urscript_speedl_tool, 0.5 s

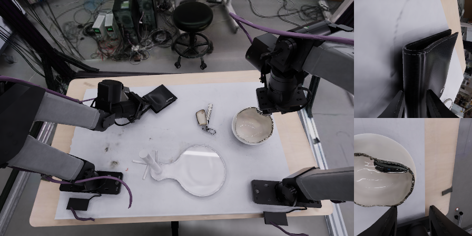R 276 451 234, 33 94 -3, 94 -33 -4, 32. L -134 591 344, 58 64 51, 45 -77 45, 19. Camera 616, -3 90 43, 100 3 0

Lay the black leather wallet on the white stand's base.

speedl(in_tool([0.000, 0.000, 0.000, 0.00, 0.00, 0.00]), a=5) # right
rq_move(163) # right
speedl(in_tool([0.001, 0.003, -0.003, 0.01, 0.01, 0.01]), a=5) # left
rq_move(218) # left
